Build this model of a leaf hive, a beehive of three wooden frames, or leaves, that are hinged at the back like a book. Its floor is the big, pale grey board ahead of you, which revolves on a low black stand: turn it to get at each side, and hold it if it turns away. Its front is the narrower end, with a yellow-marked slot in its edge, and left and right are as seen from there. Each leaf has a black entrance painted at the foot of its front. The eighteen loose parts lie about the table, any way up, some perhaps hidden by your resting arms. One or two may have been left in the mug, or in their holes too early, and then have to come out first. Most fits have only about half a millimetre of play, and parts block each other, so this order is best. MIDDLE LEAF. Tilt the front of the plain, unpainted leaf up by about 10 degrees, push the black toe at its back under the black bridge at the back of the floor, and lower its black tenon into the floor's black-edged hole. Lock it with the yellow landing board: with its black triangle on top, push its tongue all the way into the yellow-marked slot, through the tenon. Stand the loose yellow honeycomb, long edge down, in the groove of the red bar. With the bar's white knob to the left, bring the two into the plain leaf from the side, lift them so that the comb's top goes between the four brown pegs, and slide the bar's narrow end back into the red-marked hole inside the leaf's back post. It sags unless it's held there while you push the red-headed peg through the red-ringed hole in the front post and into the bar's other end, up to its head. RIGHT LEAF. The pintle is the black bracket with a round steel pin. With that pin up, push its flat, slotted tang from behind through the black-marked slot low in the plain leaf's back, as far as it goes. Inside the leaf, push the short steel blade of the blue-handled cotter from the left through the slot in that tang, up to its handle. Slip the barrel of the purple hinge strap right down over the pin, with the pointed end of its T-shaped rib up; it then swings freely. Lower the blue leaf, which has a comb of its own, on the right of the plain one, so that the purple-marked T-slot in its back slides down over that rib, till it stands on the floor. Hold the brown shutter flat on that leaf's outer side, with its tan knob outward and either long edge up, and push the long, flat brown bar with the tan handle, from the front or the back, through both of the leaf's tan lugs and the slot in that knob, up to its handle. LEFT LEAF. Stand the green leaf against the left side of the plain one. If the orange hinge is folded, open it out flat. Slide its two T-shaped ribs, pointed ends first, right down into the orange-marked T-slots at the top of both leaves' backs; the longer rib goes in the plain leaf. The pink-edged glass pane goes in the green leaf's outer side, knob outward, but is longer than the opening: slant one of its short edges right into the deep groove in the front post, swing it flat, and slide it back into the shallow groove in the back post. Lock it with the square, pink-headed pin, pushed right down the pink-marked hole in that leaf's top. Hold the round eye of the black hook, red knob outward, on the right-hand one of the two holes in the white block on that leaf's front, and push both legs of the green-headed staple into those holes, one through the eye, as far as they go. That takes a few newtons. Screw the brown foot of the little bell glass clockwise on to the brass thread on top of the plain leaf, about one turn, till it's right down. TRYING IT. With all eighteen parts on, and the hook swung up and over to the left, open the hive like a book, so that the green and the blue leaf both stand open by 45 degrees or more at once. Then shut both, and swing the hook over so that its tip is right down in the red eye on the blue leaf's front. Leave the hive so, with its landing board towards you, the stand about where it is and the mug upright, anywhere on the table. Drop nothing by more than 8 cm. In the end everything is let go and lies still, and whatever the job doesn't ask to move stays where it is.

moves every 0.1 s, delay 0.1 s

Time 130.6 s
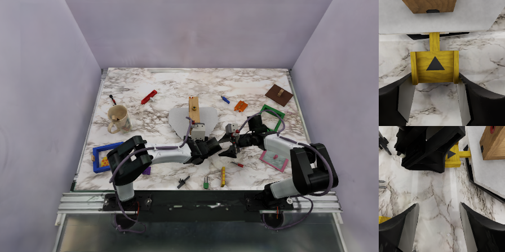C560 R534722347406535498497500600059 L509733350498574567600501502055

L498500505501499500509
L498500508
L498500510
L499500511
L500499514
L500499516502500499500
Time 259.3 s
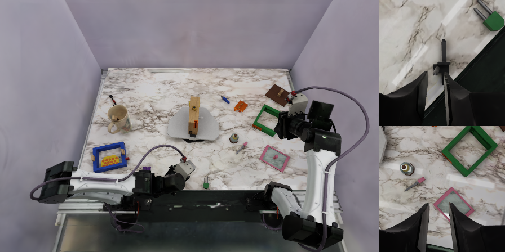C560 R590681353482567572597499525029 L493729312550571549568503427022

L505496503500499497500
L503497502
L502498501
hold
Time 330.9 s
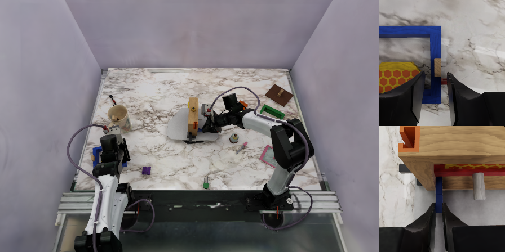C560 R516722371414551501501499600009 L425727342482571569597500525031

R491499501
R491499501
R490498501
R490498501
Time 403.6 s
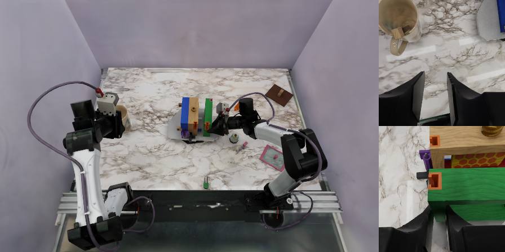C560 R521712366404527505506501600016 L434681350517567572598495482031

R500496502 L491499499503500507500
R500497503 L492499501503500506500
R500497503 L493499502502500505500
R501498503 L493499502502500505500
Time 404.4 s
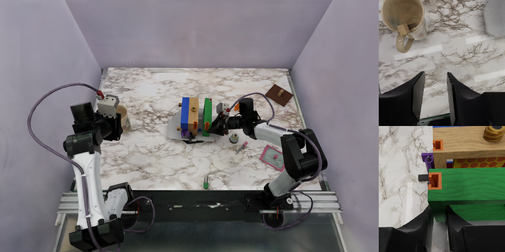C560 R521711366403526505505500600016 L432681349513567573598500482031

R501499502 L499498503
R501499502 L499498503
R501499502 L500498502
hold
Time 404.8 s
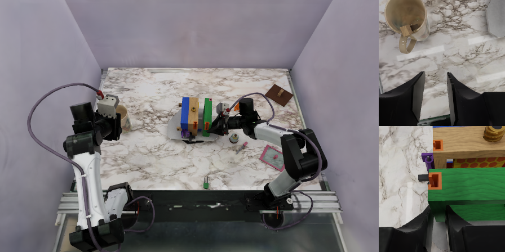C560 R521711366403526505505500600016 L431681350512567574598502482031

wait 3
R498501501500499500490
R495502502500497500490
R495502502
R493502503
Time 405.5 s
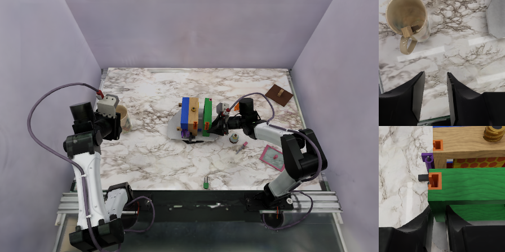C560 R521711367404526505505500600016 L431681350512566574598502482031

R490502502
R490501501
R488500502
R488499505
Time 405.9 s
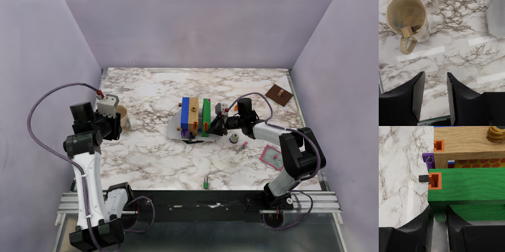C560 R519712366404526503503501600016 L431681350512566574598502482031

R488499507
R488499509
R491499509
R493499508
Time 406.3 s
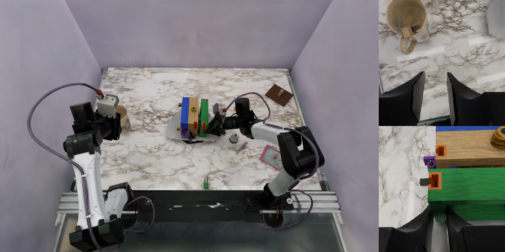C560 R517712366403526502502501600016 L431681350512566574598502482031

R495499507
R495499507
R495499507
R496499506
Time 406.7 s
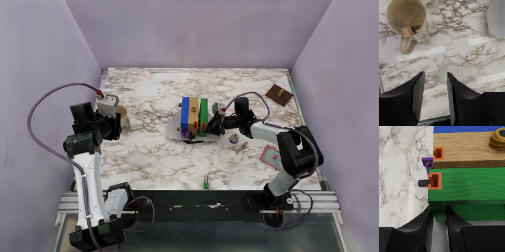C560 R516712367403526502502501600016 L431681350512566574598502482031

R498499503
hold
hold
hold
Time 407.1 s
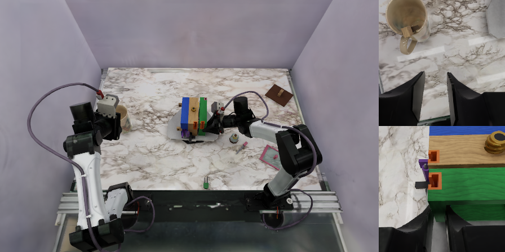C560 R516712368403526503503500600016 L431681350512566574598502482031

hold
R499499499
R498500499
R497500499
R497500499
R497501499
R498501500
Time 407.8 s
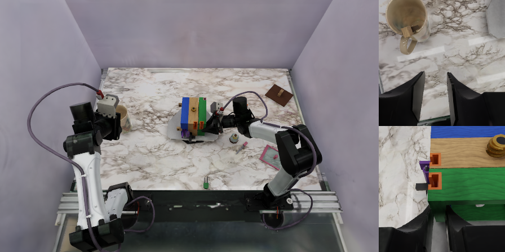C560 R515712367403526502502500600016 L431681350512566574598502482031

R498503500
R499504500
R500504500
R500503499
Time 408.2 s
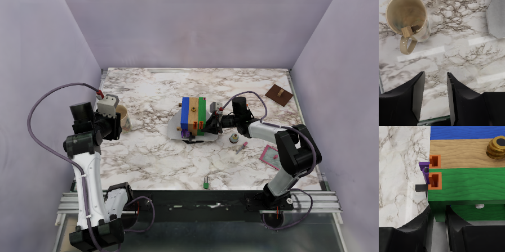C560 R514712368403526503503500600016 L431681350512566574598502482031

R500503499
R500503499
R500503499
R500503499
R500503499
R500502499
R500502498
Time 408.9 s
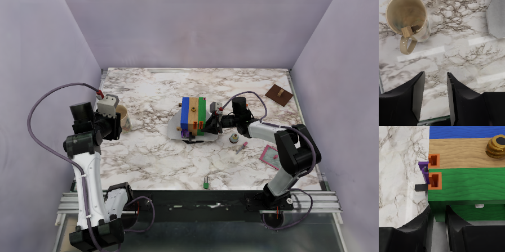C560 R514712368403526503503500600016 L431681350513566574598502482031

R500502498
R500502498
R500502498
R500502499
R500502499
R500502499
R500500500
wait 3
R500500499
R500500498
R500501498
R500502498
R500502498
R500502498
R500502498
R500502498
R500502498
R500502498
R500501498
hold
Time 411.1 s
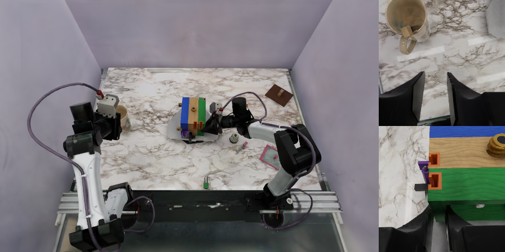C560 R514712368403526503503499600016 L431681350513566574598502482031

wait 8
R501500499500500500517
R501500499500500500517
R501500499500500500515
R502500501
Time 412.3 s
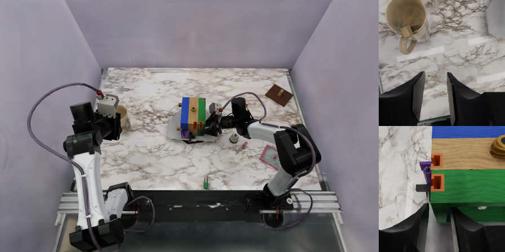C560 R514713367403526502502499600032 L431681350513566574598502482031

R503500502
R503500502
R503500502
R510497502
R516494502
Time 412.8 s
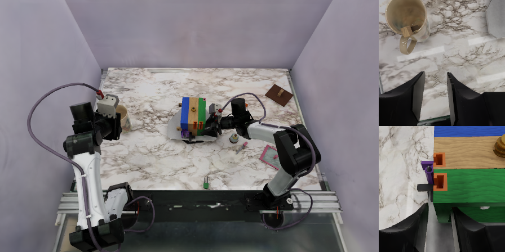C560 R514713367403526502502500600032 L431681350513566574598502482031

R528492501
R535489497
R531493499494503497535
R523499501488507494535
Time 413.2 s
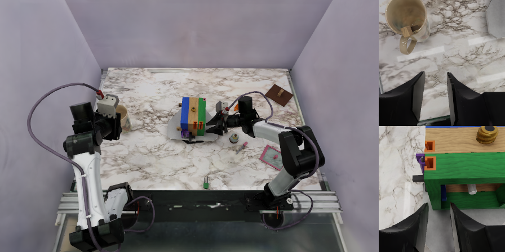C560 R523710369404526506506498600041 L431681350513566574598502482031

R515505504483511491525
R513505510482515490500
R514502519482519489500
R514501522482521488500
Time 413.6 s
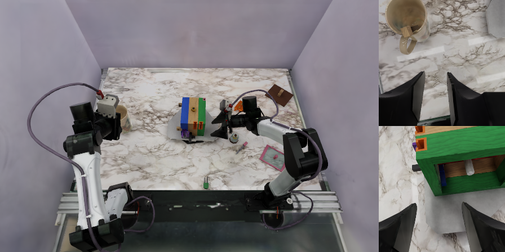C560 R527713370406534510515512598066 L431681350513566574598502482031

R515499526482523488500
R515499527482524488500
R516499528482526489500
R516500529481527489500
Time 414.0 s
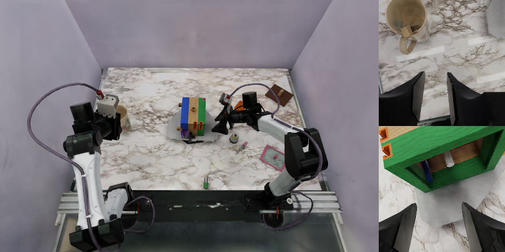C560 R530712376413545521534522591066 L431681350513566574598502482031

R515500531482528490500
R515500532482528490500
R515500531483529491500
R515499530483529491500
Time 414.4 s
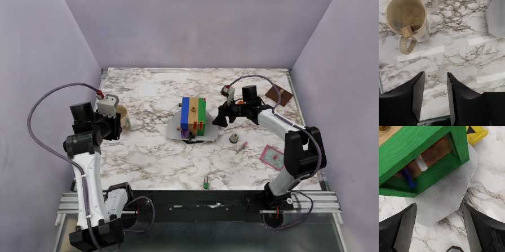C560 R533711384423555533555530577066 L431681350513566574598502482031

R515497531485530492500
R514495532486530493500
R513496530487530493500
R513497528487530493500
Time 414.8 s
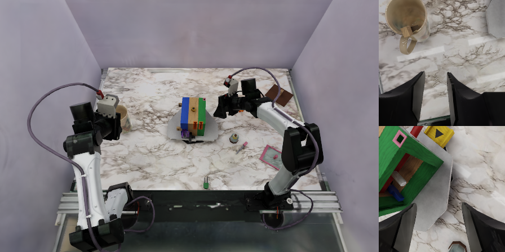C560 R537709393436563544574535557066 L431681350513566574598502482031

R514499526488531493500
R515500525488531494500
R518501524489531494500
R519502523490531494500
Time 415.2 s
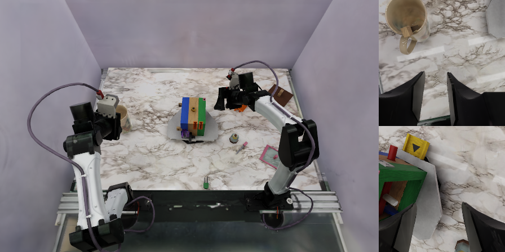C560 R540709400452571552587535533066 L431681350513566574598502482031

R520503522491531493500
R521504520491531493500
R523508518491531492500
R526512515491531491500
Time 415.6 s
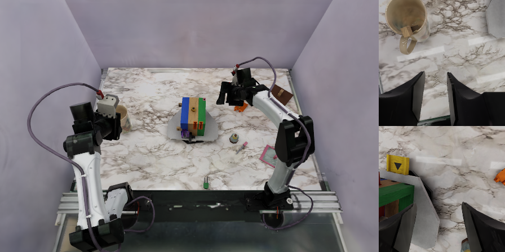C560 R544710405469577556594533508066 L431681350513566574598502482031

R529515512491531490500
R531516510491531489500
R533517508492531488500
R535518506493530487500
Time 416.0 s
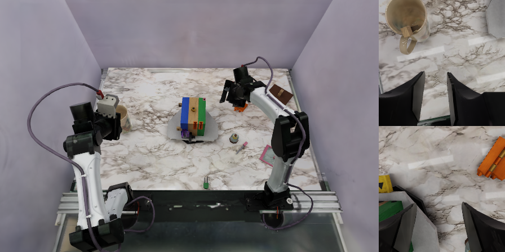C560 R551715408488583554595525481066 L431681350513566574598502482031

R536519503493528487500
R535517502494526487500
R533513502495523487500
R525506502497517489500
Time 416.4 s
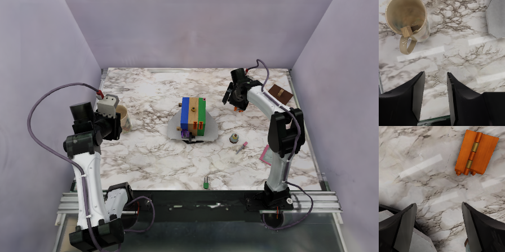C560 R557722407506588548591515461066 L431681350513566574598502482031

R524504502498515490500
R522502502498513490500
R522503502499513491500
R522504502498512491500
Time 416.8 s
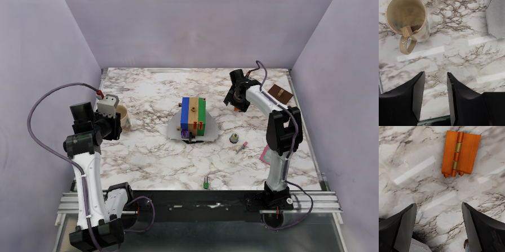C560 R560723407515588545588510453066 L431681350513566574598502482031

R522504501498511491500
R523504501498511490500
R522503502499511490500
R519501502499510491500
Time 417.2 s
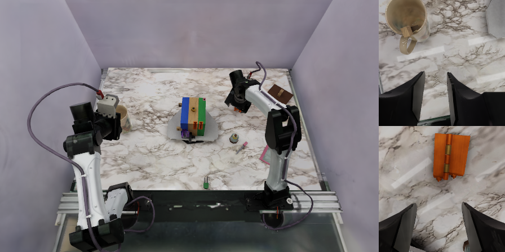C560 R563726406520589542585506447066 L431681350513566574598502482031

R517498503500508492500
R515497503500506493500
R514497503500505494500
R514497503500505494500
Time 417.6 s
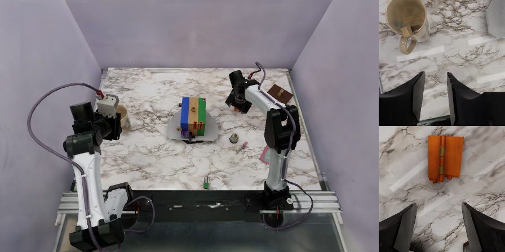C560 R564726406522588541584504445066 L431681350513566574598502482031

R513497503500505494500
R512497503500505494500
R509499501500503495500
R506500499500502497500
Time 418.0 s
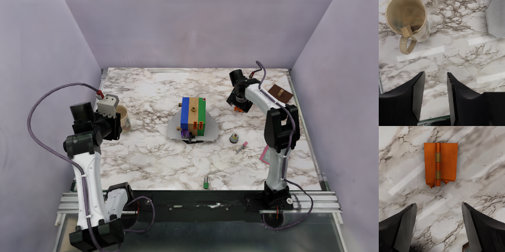C560 R567725408528587540582501442066 L431681350513566574598502482031

R503500499
hold
hold
hold
